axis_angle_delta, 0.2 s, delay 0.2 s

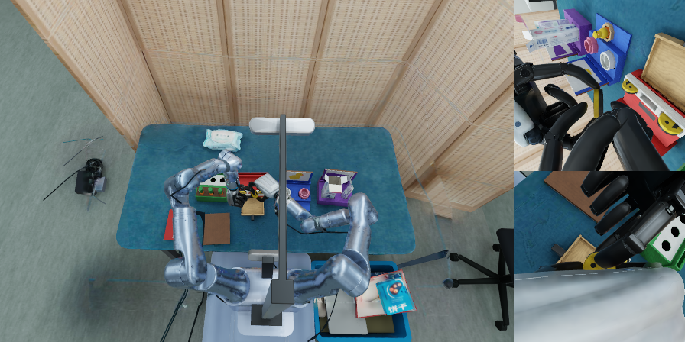R 391 51 155, -15 59 -79, 75 59 30, 34, tips -8 96 117, -25 122 142, -25 80 84, -39 82 69, -57 80 62. L 384 63 155, 44 -77 -47, -4 50 -86, 28, tips 26 93 114, 56 116 140, 46 80 85, 53 84 62, 67 80 48. Camera -134 30 1366, 47 1 -88, 3 -100 0

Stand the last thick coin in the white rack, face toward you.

right position: 0.0 0.0 0.0; rotation: -0.31 0.42 0.85 0.1; gripper: 2.4; thumb: 0.0 0.0 0.0; index: 0.0 0.0 0.0
left position: 0.2 -0.4 -0.2; rotation: -0.43 0.03 -0.90 0.3; gripper: 2.9; thumb: 0.0 0.0 -0.1; index: 0.0 0.0 0.0
